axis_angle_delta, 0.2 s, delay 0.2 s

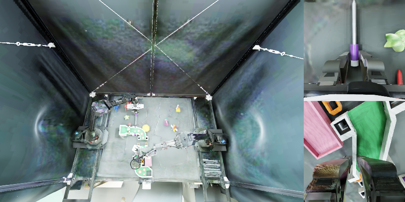R -107 50 49, 12 -4 -99, 43 90 2, 6. L 231 138 20, -30 -2 -95, -4 100 -1, 15. Camera -234 9 1226, 45 -1 -90, 2 -100 2

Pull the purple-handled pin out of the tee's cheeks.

right position: 0.0 0.0 0.0; gripper: 0.0
left position: -0.4 0.1 -1.1; rotation: 0.27 0.90 0.35 0.6; gripper: 0.0
